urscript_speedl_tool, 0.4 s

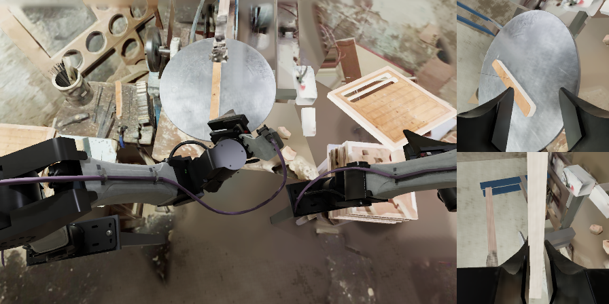R 449 686 249, -6 32 95, 4 95 -31, 15. L 22 643 268, 48 34 81, 50 65 -57, 55. Camera 716, 0 96 29, 100 0 0

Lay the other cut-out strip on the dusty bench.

speedl(in_tool([0.084, 0.166, -0.143, 0.00, 0.17, 0.01]), a=5) # right
rq_move(255) # right
speedl(in_tool([-0.057, 0.009, -0.064, 0.34, -0.44, -0.95]), a=5) # left
rq_move(94) # left
